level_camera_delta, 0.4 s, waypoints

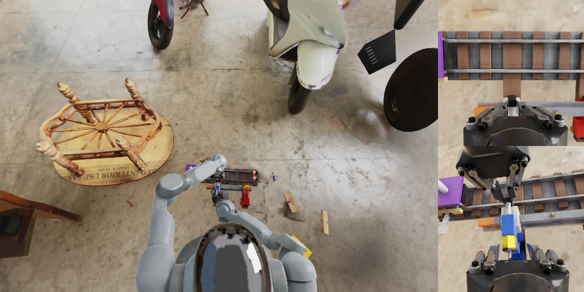R -19 1417 396, -14 85 50, 98 19 -6, 47. L -22 1415 488, -2 100 -1, 100 1 -4, 14. Camera 1541, -1 88 47, 100 1 0

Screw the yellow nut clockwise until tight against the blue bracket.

R491498500498498464501 L500500500500500500486
